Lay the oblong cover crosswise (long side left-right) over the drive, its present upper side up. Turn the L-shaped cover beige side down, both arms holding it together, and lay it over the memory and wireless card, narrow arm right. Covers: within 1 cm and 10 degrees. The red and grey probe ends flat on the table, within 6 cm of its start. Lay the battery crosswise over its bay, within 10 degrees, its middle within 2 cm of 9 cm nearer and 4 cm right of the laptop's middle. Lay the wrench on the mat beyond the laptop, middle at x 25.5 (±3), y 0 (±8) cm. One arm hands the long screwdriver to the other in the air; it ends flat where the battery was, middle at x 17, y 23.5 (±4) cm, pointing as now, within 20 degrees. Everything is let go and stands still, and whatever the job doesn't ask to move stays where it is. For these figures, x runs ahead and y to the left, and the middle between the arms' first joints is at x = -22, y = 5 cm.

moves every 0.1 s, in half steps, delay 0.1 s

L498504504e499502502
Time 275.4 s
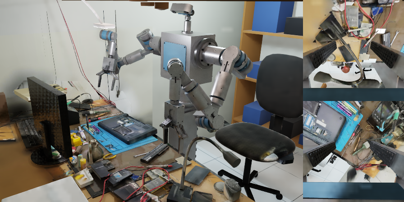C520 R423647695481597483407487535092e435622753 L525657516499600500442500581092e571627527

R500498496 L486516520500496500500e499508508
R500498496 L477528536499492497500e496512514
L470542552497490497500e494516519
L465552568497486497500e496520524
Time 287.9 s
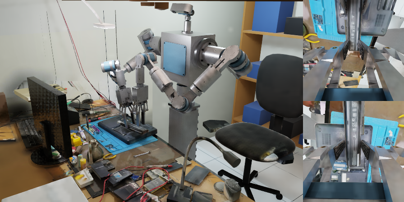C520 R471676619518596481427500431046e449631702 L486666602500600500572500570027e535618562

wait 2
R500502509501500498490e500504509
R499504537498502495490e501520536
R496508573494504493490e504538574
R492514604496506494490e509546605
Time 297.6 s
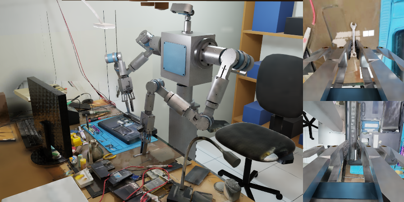C520 R468675671518596479424500435023e453641745 L490693571487599493453501588011e564642554

hold
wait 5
L500486500
L500470500
L491470505
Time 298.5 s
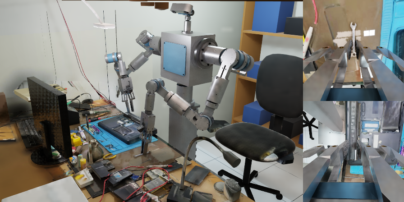C520 R468675671518596479424500435023e453641745 L491692570488599492452502588011e563641555

L480474511
L486486507
L495496502
hold
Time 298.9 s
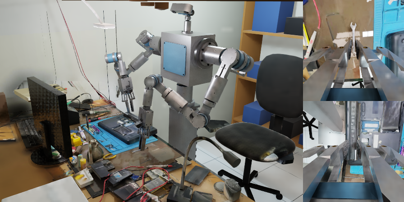C520 R468675671518596479424500435023e453641745 L488688572488599492453501588011e559639556

hold
L497500503500504500490e498498499
L488502508500512500490e492494499
L477504516500522500491e484488497
L468506523501532498491e475482497
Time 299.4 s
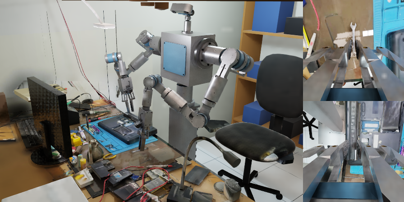C520 R468675671518596479424500435023e453641745 L487688572488599493458502591011e558638555

L457506527499538497491e468476499
L451506531499544497491e463470499
L450508532501550498491e462468496
L450508532501550498491e462464496
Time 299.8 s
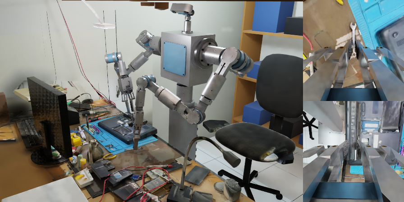C520 R468675671518596479424500435023e453641745 L478690578489599496489503599010e551633555

L448506533501552498491e459460499
L448506532503552499491e461460500
L450502528502548501491e463458499
L452502524501546503491e465458500
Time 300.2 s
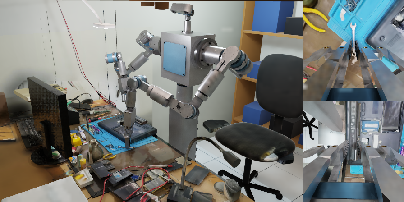C520 R468675671518596479424500435023e453641745 L467692585490599502530501596010e543625554

L455502521501542503491e469460501
L460498515501536503491e471462502
L466498513501532503500e475466502
L472498509501526503504e480472504
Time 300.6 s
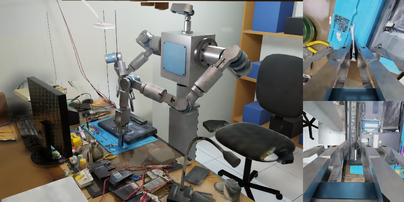C520 R468675671518596479424500435023e453641745 L458692589490599505558502582003e537617554

L478498505502518501506e486480502
L488498503502508501506e492488503
L496498500e498496499
hold
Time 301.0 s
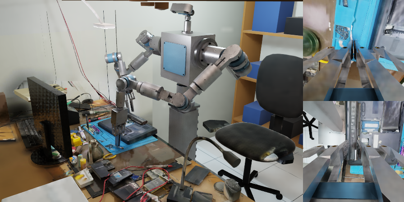C520 R468675671518596479424500435023e453641745 L454692590490599508566501575002e534613555

hold
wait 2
L500484500
L500470500
L514450480500486496540
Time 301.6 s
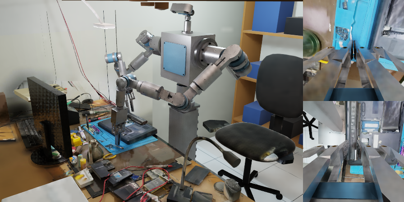C520 R468675671518596479424500435023e453641745 L454690591489599508567501574002e534612554

L527436460501470492540
L530432452501466492529e505492480
L531430450501466492511e503488479
L533430451501466492500
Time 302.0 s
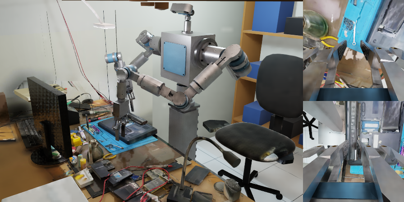C520 R468675671518596479424500435023e453641746 L459676583493599507549497587041e534609550

L533432451500466491500
L530432452501466492500
L530430452501466492500
L532430453502466490500e500456461
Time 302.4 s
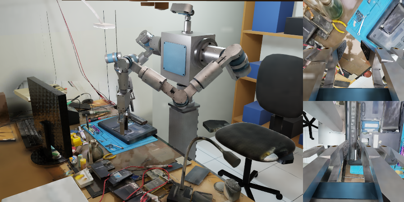C520 R468675671518596479424500435023e453641746 L467661572498600507523494597043e534605545

L532432453501466492500e501454459
L518460471500482496500
L503490493
hold
